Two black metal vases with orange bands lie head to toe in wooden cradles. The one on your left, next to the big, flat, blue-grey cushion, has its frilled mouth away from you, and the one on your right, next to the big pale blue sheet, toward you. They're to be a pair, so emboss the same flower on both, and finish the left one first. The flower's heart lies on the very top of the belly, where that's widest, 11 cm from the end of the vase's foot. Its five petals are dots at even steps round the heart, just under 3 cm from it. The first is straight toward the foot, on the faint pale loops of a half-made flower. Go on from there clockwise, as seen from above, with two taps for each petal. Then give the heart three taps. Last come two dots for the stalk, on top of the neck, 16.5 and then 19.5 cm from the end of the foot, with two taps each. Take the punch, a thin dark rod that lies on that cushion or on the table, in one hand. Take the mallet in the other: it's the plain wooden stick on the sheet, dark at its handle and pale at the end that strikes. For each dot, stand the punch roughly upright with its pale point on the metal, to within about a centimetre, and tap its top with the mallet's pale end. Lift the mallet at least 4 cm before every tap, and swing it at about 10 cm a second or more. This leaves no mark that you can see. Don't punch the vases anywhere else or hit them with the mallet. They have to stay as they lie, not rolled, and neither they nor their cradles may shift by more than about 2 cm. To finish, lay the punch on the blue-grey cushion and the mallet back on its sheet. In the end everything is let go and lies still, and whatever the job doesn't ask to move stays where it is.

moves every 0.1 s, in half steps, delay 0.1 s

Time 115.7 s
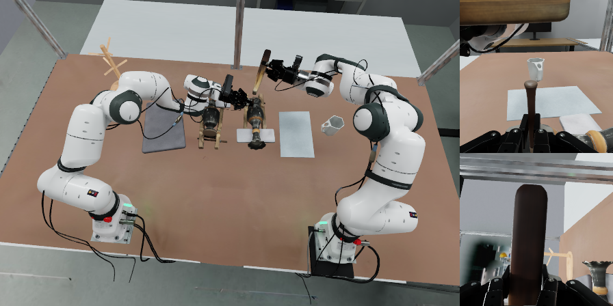C566 R542723477409498541501600507039e627658354 L534756441594526481480500402011e398679381

R498618500
R499644506
R499566512
R498476518505500506490
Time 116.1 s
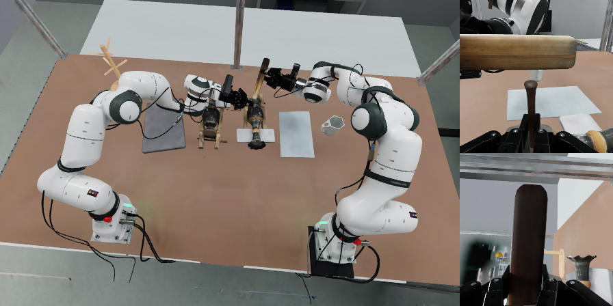C566 R542736474409500541502600505039e628661356 L534756441594526480480499402011e398679381

R498398524506500503490
R496354520
R495430512
R497526506
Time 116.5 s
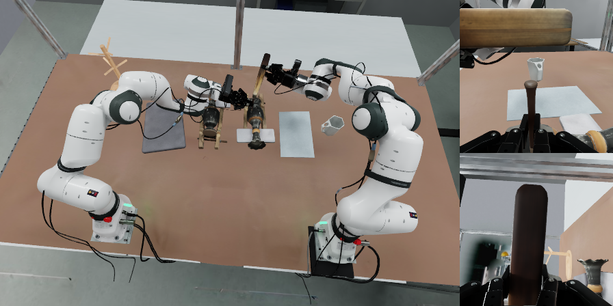C566 R542725476409496540499600508039e628661356 L534756441594526481480500402011e398679381

R498622500
R498678502
R497600510
R495498516
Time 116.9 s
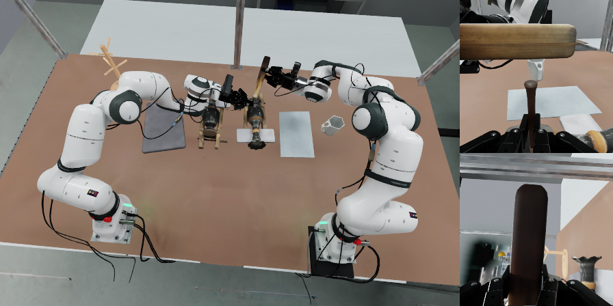C566 R543735474409499541501600506039e628661356 L534756441595526481480499402011e398679381

R494402523 L498486500
R496352520 L500468500
R497378512 L502452500
R502426504 L504440498
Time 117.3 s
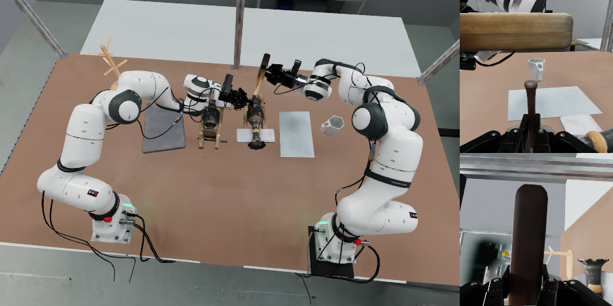C566 R542725476409495540499600508039e628660356 L534755441595526481480500402011e397678381

R516482495 L517458492
R527514490 L531478485
R533530491 L535510485
R536528493 L537534487
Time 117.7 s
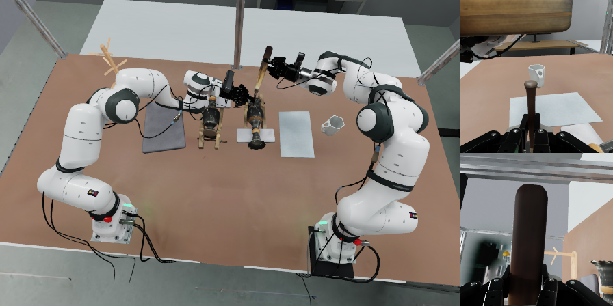C566 R544718476409497541500600508039e628655352 L536748440595526481480502402011e397675380

R524520496 L530540493
R514512497 L522540502
R504506498 L517528509
L517518515
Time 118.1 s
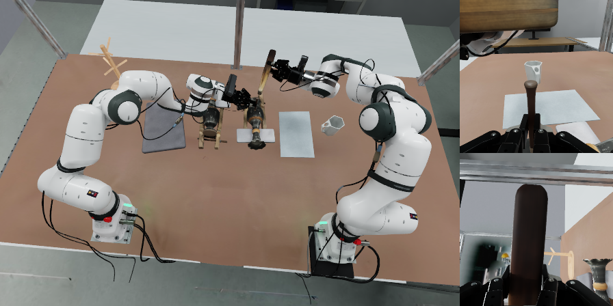C566 R548721475409498541500600506039e630655352 L538753437594528480480500402011e399677379

L518508517
L518506517
L518504517
L518506517
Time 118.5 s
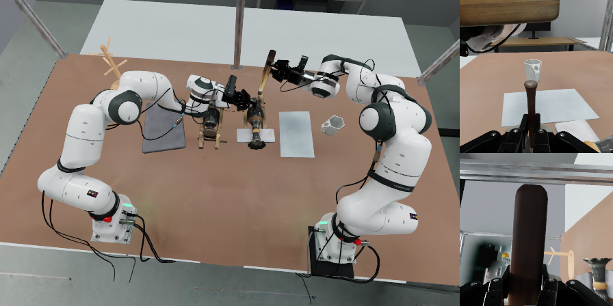C566 R548721475409497541500600506039e630655352 L538754437594528480480499402011e399678379

L518504517
R500504502 L516500517
R498504502 L509496515
R496504502 L503496512
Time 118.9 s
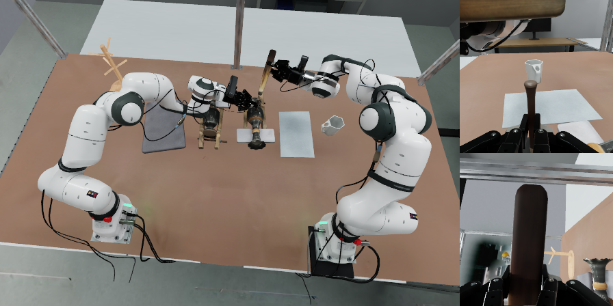C566 R548721475409497541500600507039e630655352 L540755438594527481480500402011e400680380

R496502502 L499496506
R498500502 L496496502
R500500504 L498494496
R500500504 L497494494
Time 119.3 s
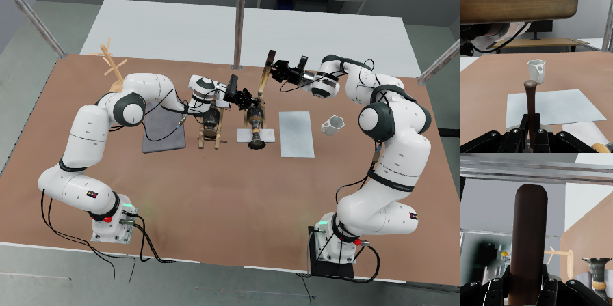C566 R548721474409498540500600507039e630655352 L540755440595527481481500402011e401681380

R500500504 L499494494
R500500504 L498496496
R500500504 L498496496
R500500504 L498496496
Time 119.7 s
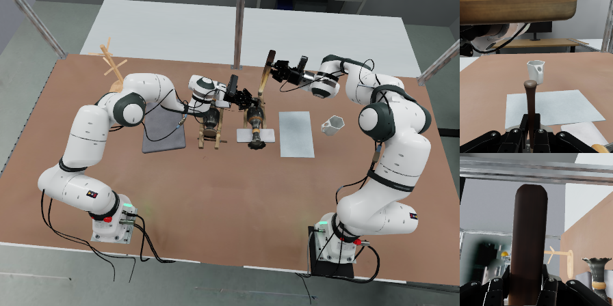C566 R548721474409498541501600507039e630655352 L540755439595526481480500402011e401681380

R500500504 L498496496
R500500504 L498496498
L498496498
L498496498
L498496498
L498496498
L498498496
L498504496
L498510496
L498514496
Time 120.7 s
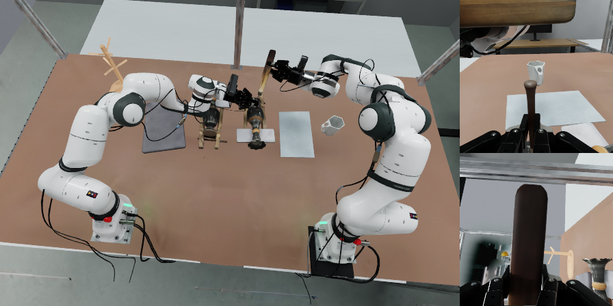C566 R548721475409497541500600507039e630655352 L540754439595526481480500402011e401681380

L498518496
L498520498
L498524498
L498526500
L498528502
